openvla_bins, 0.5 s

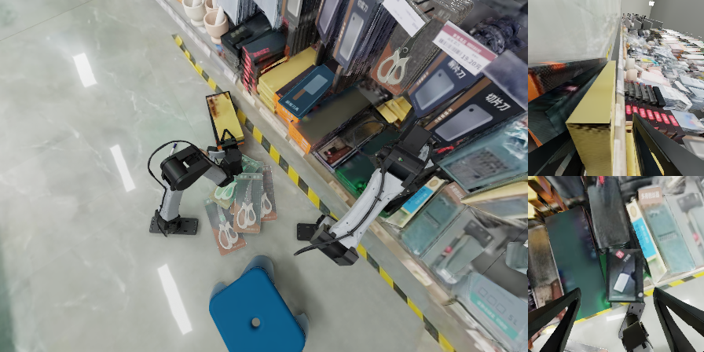R 400 -1 697, 49 15 86, 34 87 -35, 98. L -167 -184 1008, -27 -87 40, -5 -41 -91, 52. Camera 964, -3 -35 -94

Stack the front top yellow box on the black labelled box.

128 128 128 128 128 128 255 131 129 124 62 116 146 162
